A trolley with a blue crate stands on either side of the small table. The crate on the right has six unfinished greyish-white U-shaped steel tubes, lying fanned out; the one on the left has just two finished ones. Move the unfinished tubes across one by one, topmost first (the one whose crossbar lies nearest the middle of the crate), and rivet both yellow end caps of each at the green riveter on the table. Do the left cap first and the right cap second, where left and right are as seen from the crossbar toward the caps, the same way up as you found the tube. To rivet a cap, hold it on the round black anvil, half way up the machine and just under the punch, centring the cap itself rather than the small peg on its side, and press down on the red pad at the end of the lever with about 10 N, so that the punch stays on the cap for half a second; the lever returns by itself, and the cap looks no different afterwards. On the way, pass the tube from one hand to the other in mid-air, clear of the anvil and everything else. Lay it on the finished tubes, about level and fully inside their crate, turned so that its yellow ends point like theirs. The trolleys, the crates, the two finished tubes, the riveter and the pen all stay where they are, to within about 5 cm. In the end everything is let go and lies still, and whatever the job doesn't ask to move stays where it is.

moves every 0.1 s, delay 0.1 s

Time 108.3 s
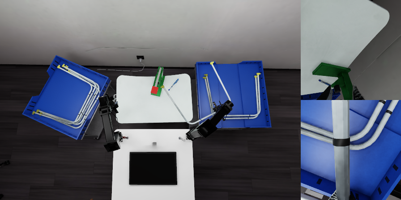C578 R624895300509599505544501410013 L417864323524584548456465583023

R489500511 L562476510505512506500
R495501505 L562477511505512506500
L562479510504512506500
L563481509504513506500
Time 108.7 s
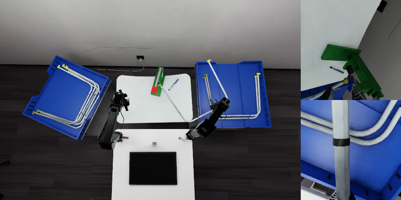C578 R619895304508600506545501411013 L442855327527583548476457587021

L563482509504513506500
L564485510505514507492
L565487511505515508492
L560493511505515507491
